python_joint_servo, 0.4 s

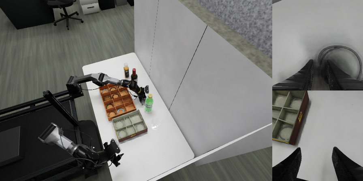R joints -51 57 -43 34 66 -76, 213 -376 206, 58 16 -79, 26 -96 -1, 50. L joints -31 154 -141 6 51 -8, 555 12 13, 42 -18 -89, -39 -92 0, 22. Camera 246 -579 1133, 20 52 -83, 93 -36 0
right.servo_j([-0.885, 1.002, -0.744, 0.600, 1.148, -1.335])
right.gripper.move(0.050)
left.servo_j([-0.542, 2.696, -2.461, 0.104, 0.892, -0.137])
left.gripper.move(0.022)

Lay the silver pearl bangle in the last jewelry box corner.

left.servo_j([-0.544, 2.710, -2.462, 0.107, 0.893, -0.139])
left.gripper.move(0.008)
